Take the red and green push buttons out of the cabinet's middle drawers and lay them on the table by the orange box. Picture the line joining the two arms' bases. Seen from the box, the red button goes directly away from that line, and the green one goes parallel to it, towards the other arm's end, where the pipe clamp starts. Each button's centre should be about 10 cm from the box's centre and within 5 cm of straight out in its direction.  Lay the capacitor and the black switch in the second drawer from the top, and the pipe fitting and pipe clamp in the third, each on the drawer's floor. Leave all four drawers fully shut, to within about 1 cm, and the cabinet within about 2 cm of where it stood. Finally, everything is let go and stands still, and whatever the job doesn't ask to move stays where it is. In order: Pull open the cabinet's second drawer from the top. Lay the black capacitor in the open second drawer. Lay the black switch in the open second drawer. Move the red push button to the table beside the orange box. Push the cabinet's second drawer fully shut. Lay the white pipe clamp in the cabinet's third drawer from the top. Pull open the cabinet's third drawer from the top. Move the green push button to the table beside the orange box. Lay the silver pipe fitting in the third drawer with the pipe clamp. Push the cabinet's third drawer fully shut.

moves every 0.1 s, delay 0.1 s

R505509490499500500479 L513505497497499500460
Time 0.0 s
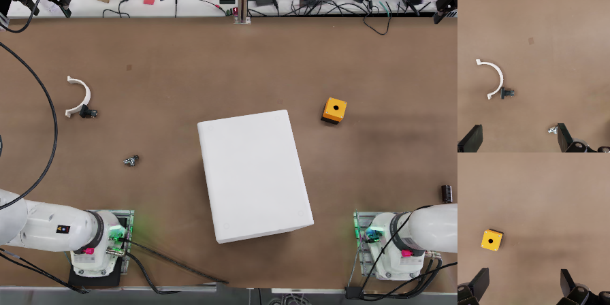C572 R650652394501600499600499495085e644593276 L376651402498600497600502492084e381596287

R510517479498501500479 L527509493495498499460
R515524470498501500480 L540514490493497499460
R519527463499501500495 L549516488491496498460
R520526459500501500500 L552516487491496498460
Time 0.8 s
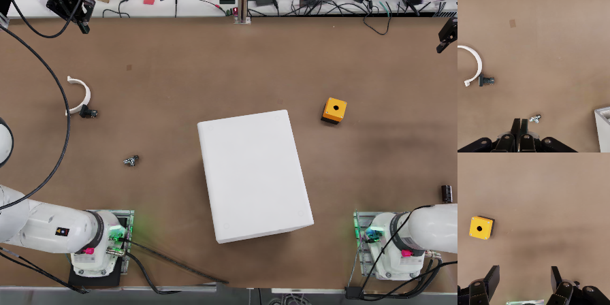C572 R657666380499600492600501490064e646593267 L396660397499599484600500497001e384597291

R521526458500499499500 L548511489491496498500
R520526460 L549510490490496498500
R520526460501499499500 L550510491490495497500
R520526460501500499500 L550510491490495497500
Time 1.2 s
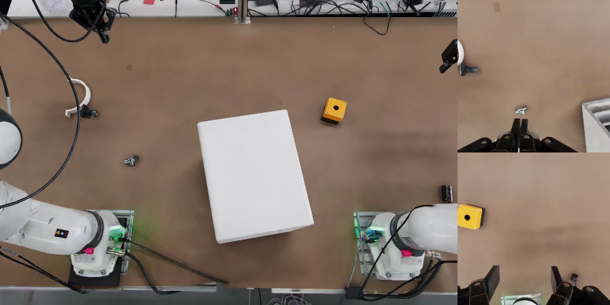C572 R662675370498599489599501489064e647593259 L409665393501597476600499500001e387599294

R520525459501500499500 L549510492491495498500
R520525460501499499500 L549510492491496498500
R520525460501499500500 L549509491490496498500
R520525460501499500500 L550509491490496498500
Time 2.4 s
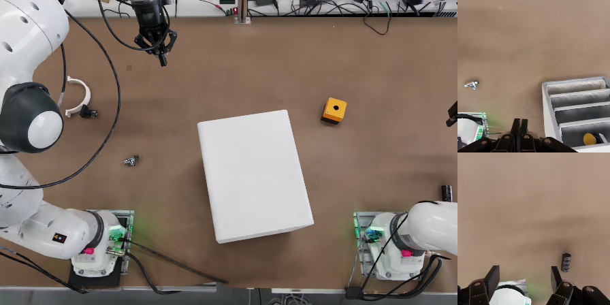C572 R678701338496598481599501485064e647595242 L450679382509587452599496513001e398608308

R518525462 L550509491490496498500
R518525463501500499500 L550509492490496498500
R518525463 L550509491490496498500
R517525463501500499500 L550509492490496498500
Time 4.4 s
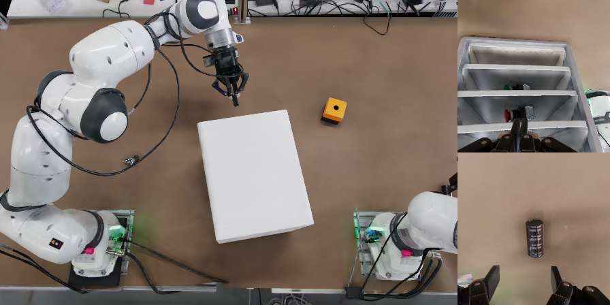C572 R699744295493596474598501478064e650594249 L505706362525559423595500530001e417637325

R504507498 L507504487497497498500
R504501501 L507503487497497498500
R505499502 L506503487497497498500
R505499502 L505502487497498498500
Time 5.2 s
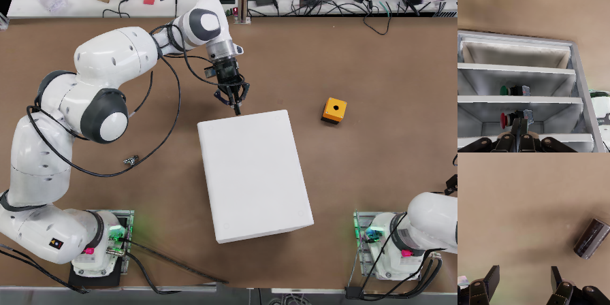C572 R699747293493596472598501479064e653594254 L506712357526554420594502533001e417637325

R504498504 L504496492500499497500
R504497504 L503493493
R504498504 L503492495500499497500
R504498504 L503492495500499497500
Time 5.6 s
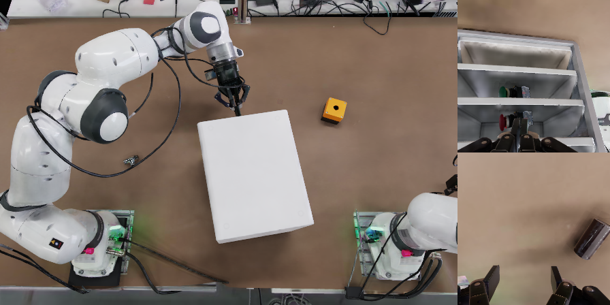C572 R699747293493596472598501479064e653594254 L506714356527554420594503533001e417636325

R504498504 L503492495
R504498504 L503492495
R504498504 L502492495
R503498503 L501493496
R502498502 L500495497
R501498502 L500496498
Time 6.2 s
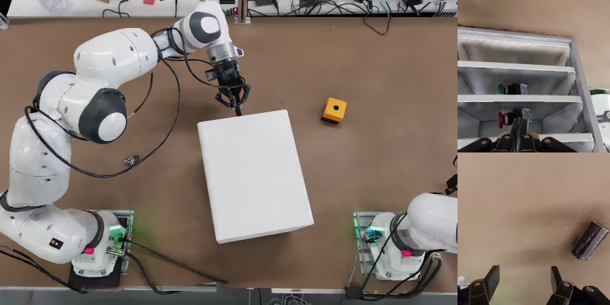C572 R700747294494596473598501480064e653594254 L507712355528553420594501534001e417636324

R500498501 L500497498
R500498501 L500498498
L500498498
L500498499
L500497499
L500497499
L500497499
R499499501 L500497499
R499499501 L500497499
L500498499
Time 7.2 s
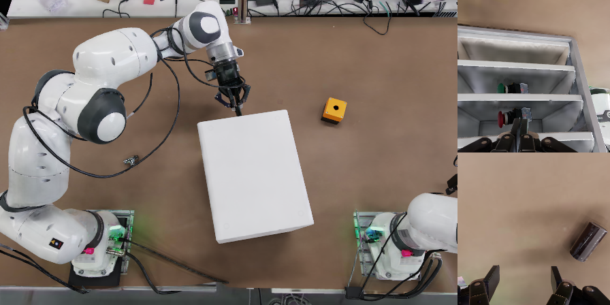C572 R701747294494596473598500481064e653594254 L507712355528553420594501534001e417635324

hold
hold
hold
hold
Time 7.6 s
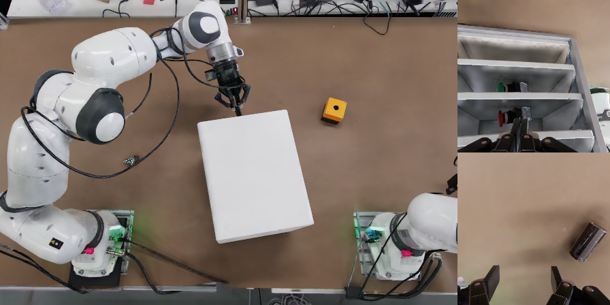C572 R701747294494596473598500481064e653594254 L507712355529553420594500534001e416634324

hold
R498500499
R498500499
R498500499
R507501499502505499500 L502506488
R515503498505509498500 L503513476
R524504498508513497500 L503519465
R530505497509515496500 L503521459
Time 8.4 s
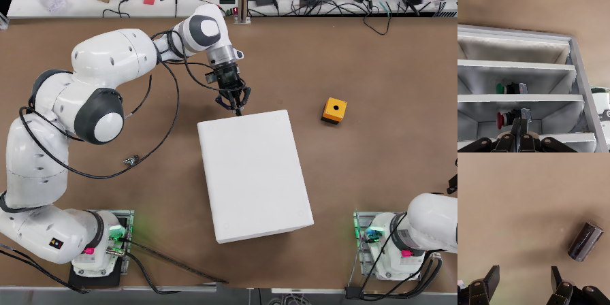C572 R702747295494597476597500476064e653594253 L508714352529553420594500534001e416633323

R533505495508516496500 L502520460
R535506494508516496500 L501518463
R535507494507517496500 L501515472
R536509493507517496500 L501513479
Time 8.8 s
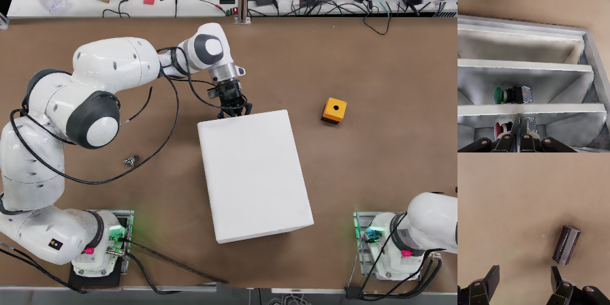C572 R710747295496599488593500463064e654594251 L509720341529552420594500534001e417628319

R537511491506516496500 L501513487
R539512489505515496500 L501514493
R536518488503512497500 L500510503
R533523489501509497500 L499507512
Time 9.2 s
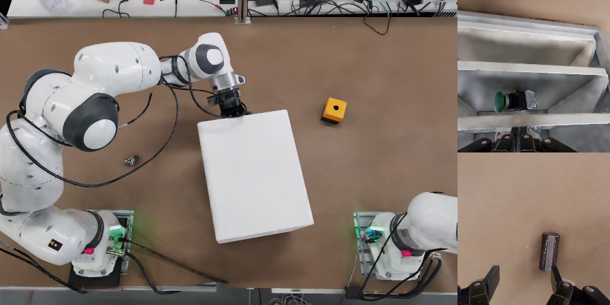C572 R717748295497600500585503447064e656594254 L509724336529552420594500534001e417627318

R526534490498505497500 L497507522510501503500
R522543489495501496500 L495508532517501506500
R520541486492499496500e523519611 L493509544525502509500
R518538484491498496500e522521597 L490509551529502512500
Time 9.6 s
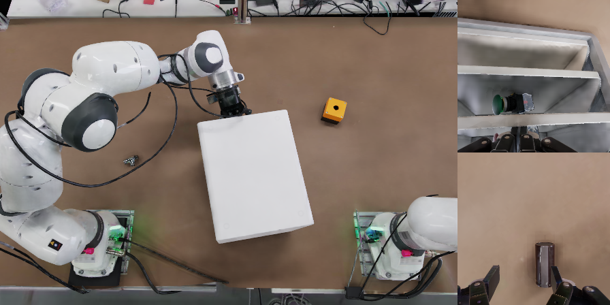C572 R721753297496600509580508441064e661595266 L509724340530557423593499536001e417625317

R515534483490498496500e520521578 L489510554531502514500
R513529481491498497500 L489510554531501515500
R512521482493499498500 L489510554524496515500
R511515485496499498500 L489510554517491514500
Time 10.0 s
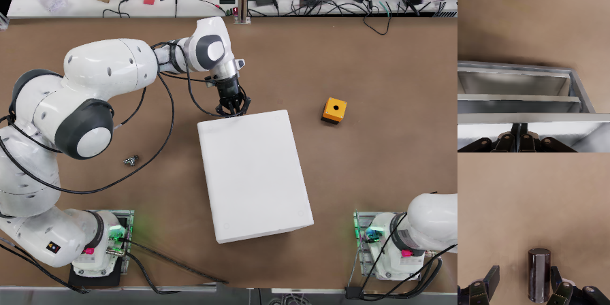C572 R722760296498600503581503442064e664598284 L507725354524578442594497535001e417621313

R511511488497500498500 L488509555512487513500
R510510489497500498500 L487509558510486513500
R509510489497500498460 L487509560509485514500
R508510489497499498460 L490509561508485514500
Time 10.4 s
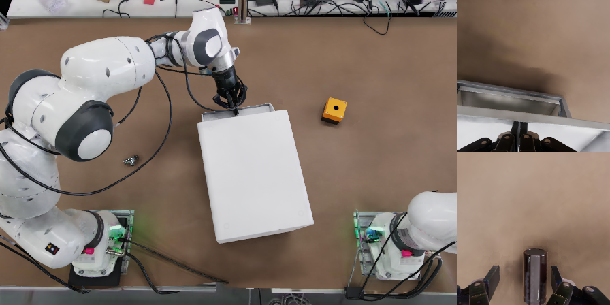C572 R723761296498600503581503441064e665599286 L504725366524585453588500547001e417620312

R508510489496499498460 L493511562508485513500
R508510488496499499460 L495513562508485513500
R508510488496499499467 L496514563509485513500
R508510488496499499471 L496514563509485514500
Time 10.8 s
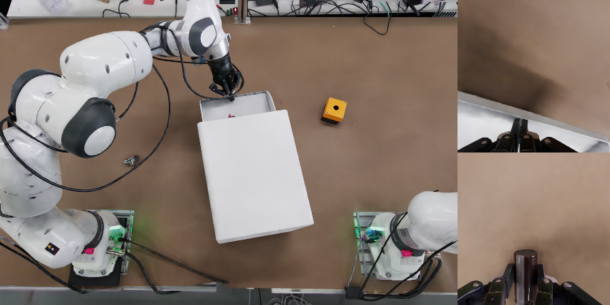C572 R723761296499600504581503442030e666599286 L500725380525589461579504561001e417622314

R508510488496499499471 L497512554509484514500
R508510488496499499471 L499510546509484514500
R508510488496499499490 L501510534509484514500
R507510488496500499490 L501510525509485514500
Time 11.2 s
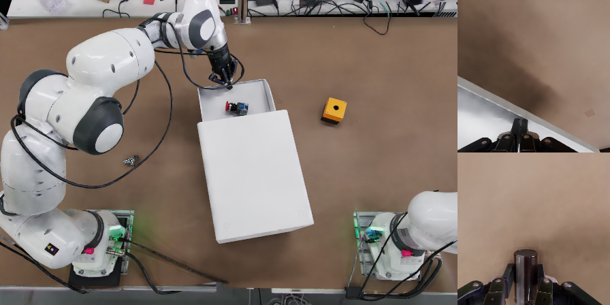C572 R723761296499600504581503442030e666599287 L498725392523593470567507574001e419626316

R506496489496500499490 L502492519508488513500
R504482489496500499490 L501475514507490511500
R499463493496495499490 L490464514506492510500
R488447504500491501490 L478458513506492509500
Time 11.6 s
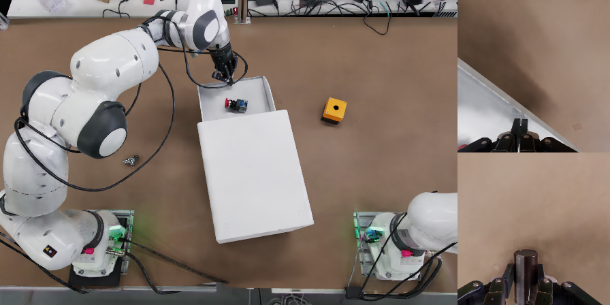C572 R728760292501600499583498444030e665599285 L499723396520595477557507582001e421625314

R469449520504488502490e468484363 L462466512504494509540
R457452529506486503490e466488365 L451477509503494509540
R452455534507485502490e465494375 L445487505502495509540
R449461537507485501490e467499394 L443493502501495509540
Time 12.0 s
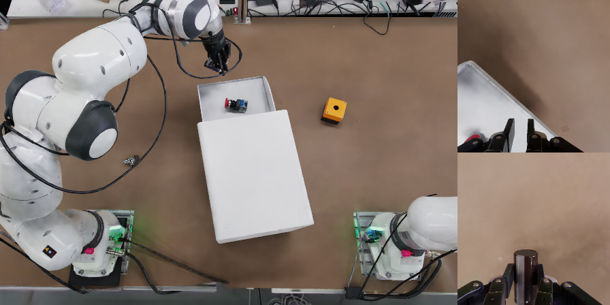C572 R726752295500600494588497452030e661595269 L491713401519597483551505586022e417620311

R448469540507487501490 L444495502502496508528
R449478539506488501490 L446495502503496508515
R451486535503489501490 L447497501503497507500
R453490531500489501490 L447498500503497507500
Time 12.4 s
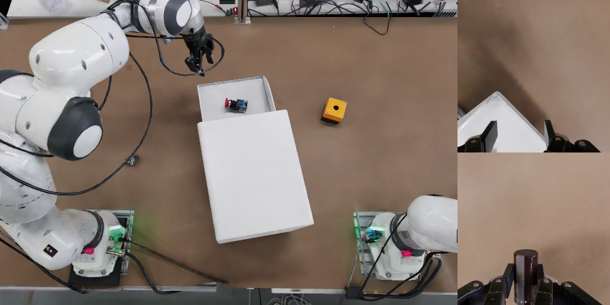C572 R714742307500600501594500466030e655595248 L476712402517597484545507589056e412614308

R454492529499489501490 L448500499504498506500
R453491529499489500490 L448503497504498506500
R451489529500489500490 L448505494504498506500
R450488527500489501490 L449507492503499507500
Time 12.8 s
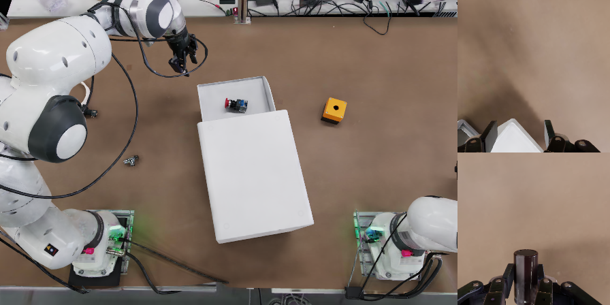C572 R703740316501600500598499478030e653595245 L461713402515598486540507591056e407609305

R448487525500489501490 L449508491503499507500
R448487524500489502490 L450508491503499506500
R446486523500489502490 L450509491504498506500
R445486521500489502490e507509475 L449509491504498506500
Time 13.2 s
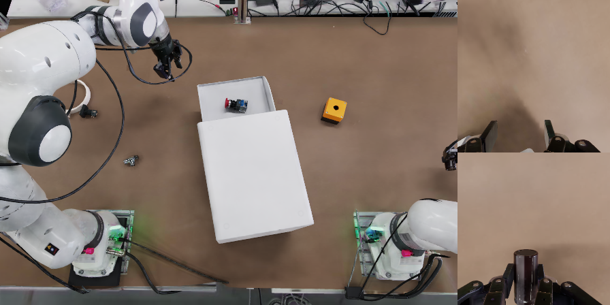C572 R692737325502600500600498492030e653596243 L447717400513598488536507593056e402605301

R444486519500490502490 L449508491504498506500
R443486518501490503490 L450507491503499506500
R443486517501490503490 L450506492503499506500
R443486515500490503490 L450506493503499506500
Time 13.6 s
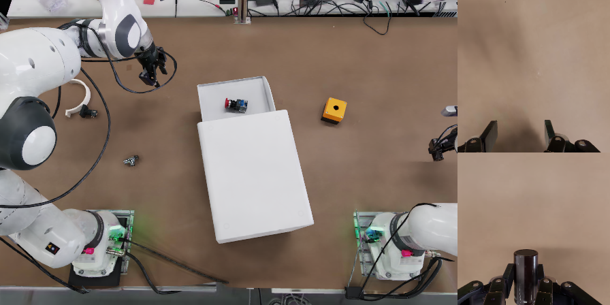C572 R680733332502600500600498505030e655597241 L433721396511599490531506595056e398602297

R443486514500490502490 L450506494504499505500
R444486514499490502490 L451506494504499505500
R445485514499490502490 L451506493503499505500
R447485514499490501490 L451505493503498506500
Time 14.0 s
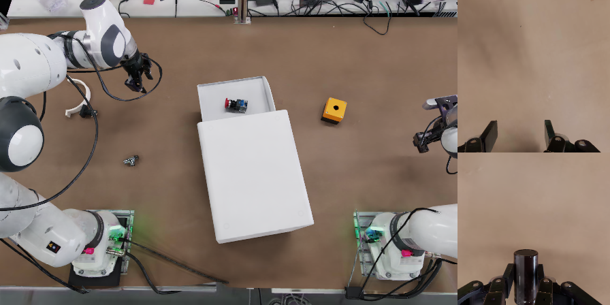C572 R665730338501600501598499518030e657597240 L418726393510599492527505596056e394600295

R449484515499490501490 L451504494503498506500
R450483515499490501490 L451504496503499505500
R450484515498490501490 L452504496503499505500
R451484515498490501490 L451504496503499505500
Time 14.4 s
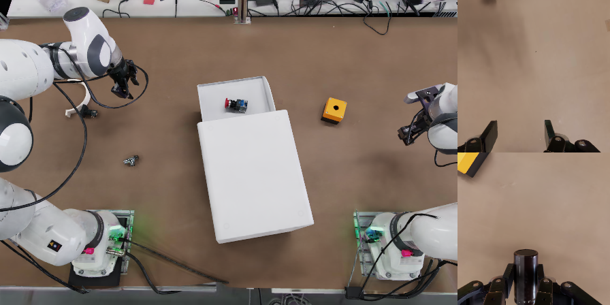C572 R651726344500600502595499530030e659597242 L404730390508600494522504598056e390599293

R451486515497490500490 L451504496503499505500
R453488515497489500490 L451504497503499505500
R453490516496489499490 L451504497503499505500
R454492517496489499490 L451504497503499505500
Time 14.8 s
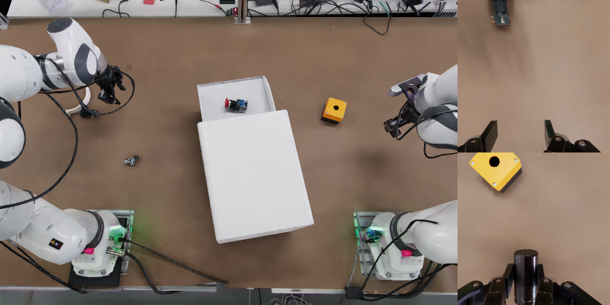C572 R638721349498600504591500542030e661596246 L390734387506600496517503598056e387598292

R457493517496489498490 L454503498503499505500
R468497513496491498490 L466499501502500505500
R473498510496492498490 L471497502502501504500
R476499508496493499490 L475495504502501504500
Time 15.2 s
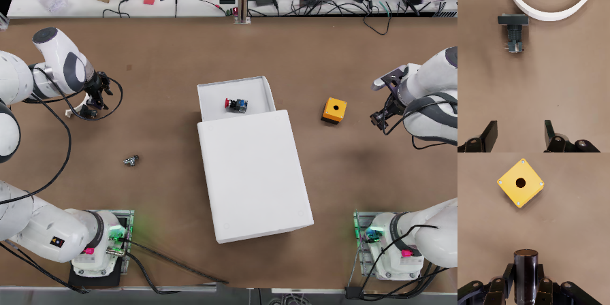C572 R626718354499600504586499550030e659595252 L378738384504600498513502599056e385598292

R478498507496494499490 L476495505502501504500
R479498505496494499490 L477495505502501504500
R482499504496495499490 L480495506502502504500
R484500503496496499490 L482495506502502504500
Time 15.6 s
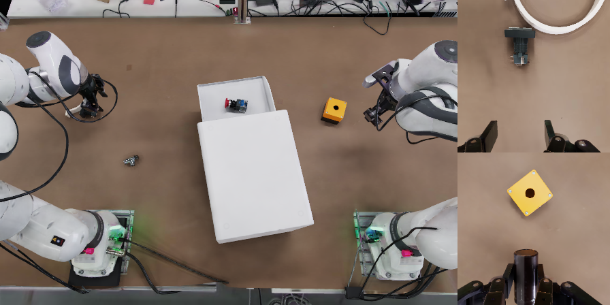C572 R621716357499600503583499555030e657594256 L372740383503600499511501599056e384598293

R486501502496496499490 L484494507501503504500
R486501501496496499490 L485494507501503504500
R486501501496496500490 L484494508501503503500
R486501501496497500490 L484494508501502503500
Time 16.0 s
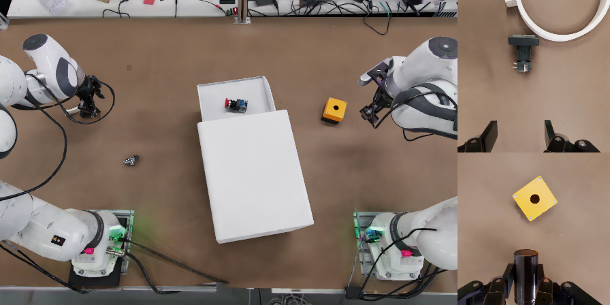C572 R618716359499600503582499558030e656594258 L369740382503600499510501600056e383598293

R489502500497498500490 L486494508501502503500
R492502499497498499490 L490494509501502503500
R494503498497499499490 L493493510501503503500
R495503497497499499490 L494493510501503503500
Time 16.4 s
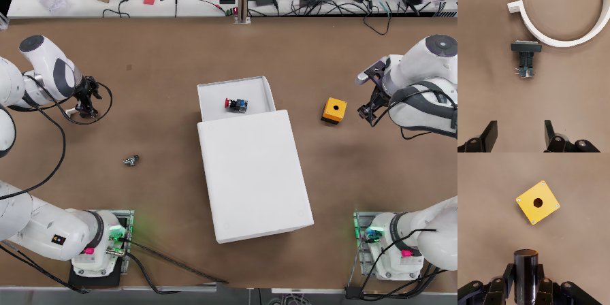C572 R616715359499600503581499559030e656594259 L367741381502600499509501600056e383598293

R495503497497499499490 L494493510501503503500
R495503497497499499490 L494493510501503503500
R496503497497499499490 L494493510501503503500
R496503498497499499490 L494493510501503503500
R496503498497499500490 L495493510501503503500
R496502499 L497493509
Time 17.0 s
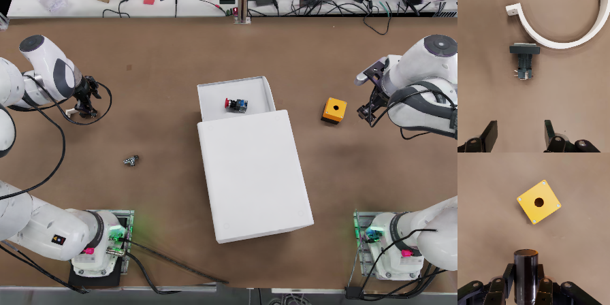C572 R616715359500600502580499560030e655594259 L366740382501600500511500599056e382598293

R497502499 L499495507
R497502498 L501496505
R497502498 L501497504
R497502498 L501497504
R497502498 L501497504
R497502498 L501497504
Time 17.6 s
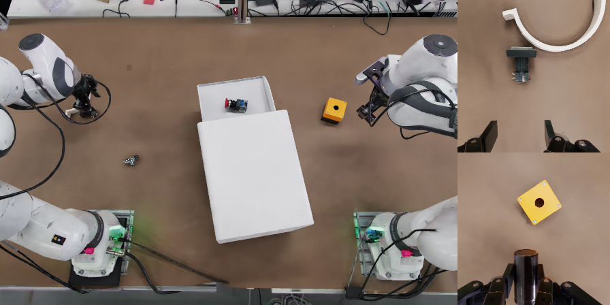C572 R615715359499600502580499560030e655593260 L365740383500600501512499599056e382598293

R497502499 L501497504
R498501500 L501497504
L501498503
hold
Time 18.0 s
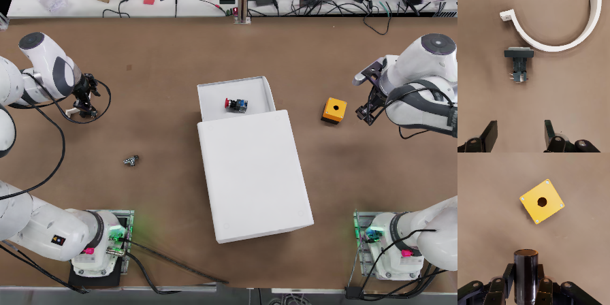C572 R614716359499600500580500560030e655593261 L366739384500600501513499599056e383598293

hold
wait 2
R487497505500498500490 L490505499
R473495510500495500490 L480510500
R461493514500493500490 L470515501
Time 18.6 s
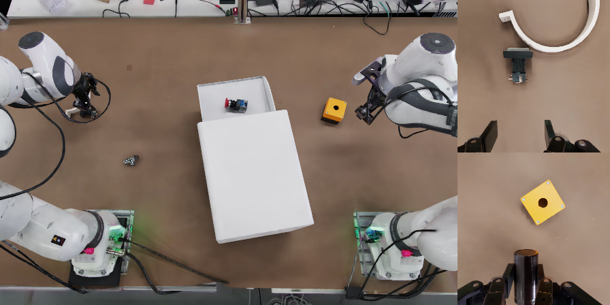C572 R613715359499600500579501561030e654593262 L365739384500600501512499599056e382598293

R456493517500492499490 L464520501498501500500
R454493519500492498490 L462524504
R455494520499492498490 L464526506
R456494520499492498490 L470529508500501499500
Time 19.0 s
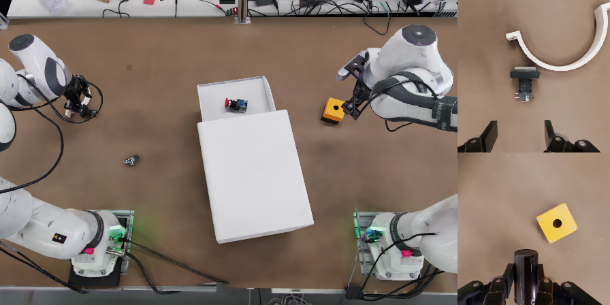C572 R600712363498600500574501567030e650593267 L355741382499600500513500599056e381599295

R457494521500492498490 L476530509
R457494521500492499490 L485532509
R457493521500492499490 L493534509
R457492520500492499490 L498536508
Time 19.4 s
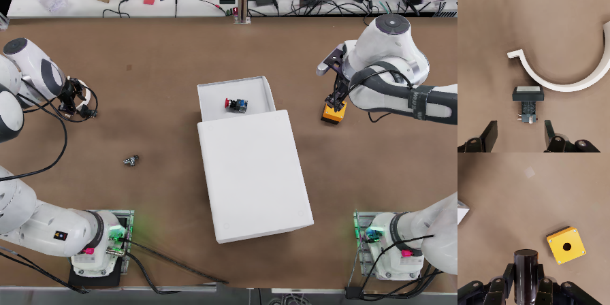C572 R586710368499600500568501573030e642593274 L348747383498600499514501599056e381602301

R458492521500492499490 L500537508
R457492521500492499490 L499536507
R457493521500492499490 L498535507
R457493521500492499490 L497531506
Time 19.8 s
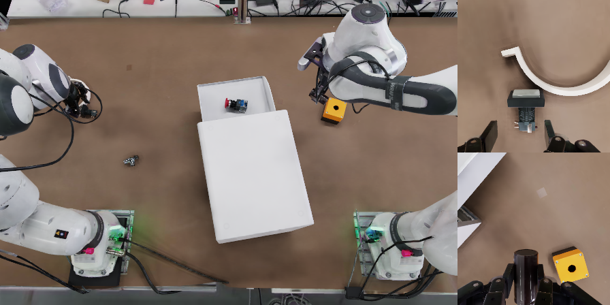C572 R572707372499600500561501579030e634595280 L348754383498600499514502599056e382605307

R456494521500492499490 L497528506
R456495521500492499490 L498524506
R456495521500493499490 L499521505
R456496521500493499490 L499518505
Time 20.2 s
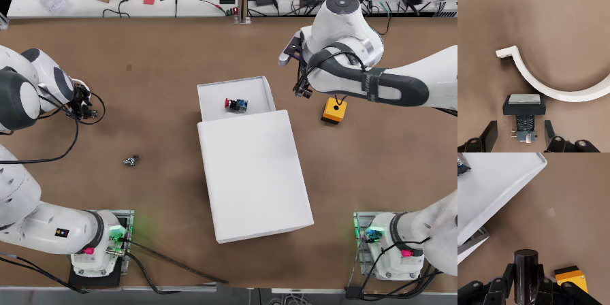C572 R558705377499600499553501585030e626597286 L348759383498600498514502599056e382608310

R456496520501493499490 L499517505
R455497520501492499490 L499515504502500498460
R455498519501492500490 L499514504502500498460
R454498519500493500490 L498513504502500498460
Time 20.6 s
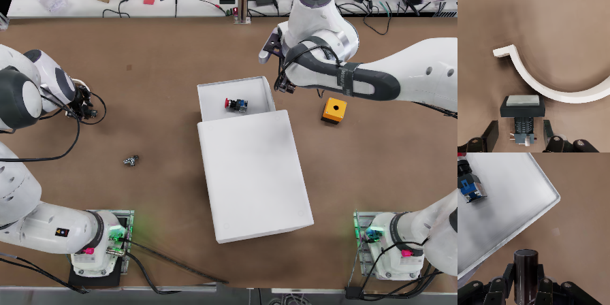C572 R544705380499600500546501589030e617602291 L348760384498600498515502599045e382609312

R454499519500493500490 L498513504502499499463
R455500519500493499490 L499512504502499499478
R456502519501493499490 L499513504502499499478
R460507518501493500490 L499513504502499499478
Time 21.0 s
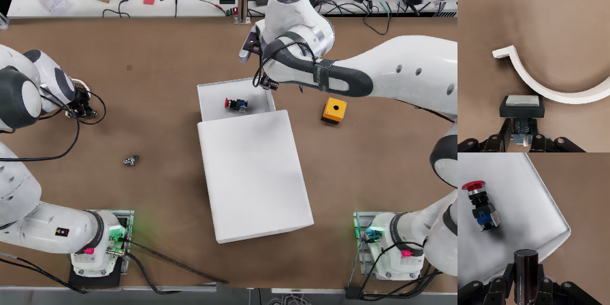C572 R530705383500600499538501593030e609608297 L348760384498600498515502599023e382609312

R464512518501493500490 L499513503
R476523516501493500490 L500512503
R485532514501493500490 L500512503
R493536512501495500490 L504498503
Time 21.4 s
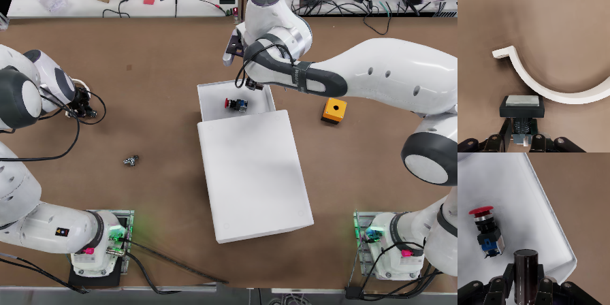C572 R519710385500600499529501596030e601615301 L348760384498600499515502599023e382609312

R497535512501497501490 L508484503
R498530512 L512473502
R499521512502500502490 L515461499
R500513511502501502490 L518453495
